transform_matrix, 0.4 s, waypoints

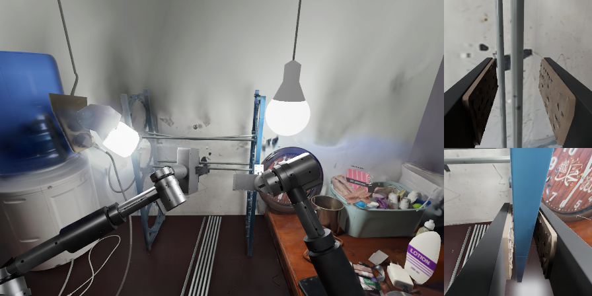R 683 -107 316, 86 -5 -50, -6 -100 -1, 14. L 805 90 309, 90 -23 -38, -39 2 -92, 31. Base. Camera 68 0 673, 94 1 -35, 1 -100 1
right matrix: 0.501 -0.065 0.863 0.683 -0.045 -0.998 -0.049 -0.107 0.864 -0.015 -0.503 0.316; gripper: 0.014
left matrix: -0.219 -0.387 0.896 0.805 -0.973 0.018 -0.230 0.090 0.073 -0.922 -0.381 0.309; gripper: 0.031
base: 0.000 0.000 0.000

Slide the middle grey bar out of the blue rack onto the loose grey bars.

right matrix: 0.504 -0.072 0.861 0.683 -0.050 -0.997 -0.053 -0.107 0.862 -0.016 -0.507 0.316; gripper: 0.010
left matrix: -0.218 -0.389 0.895 0.807 -0.973 0.017 -0.230 0.089 0.075 -0.921 -0.382 0.308; gripper: 0.026
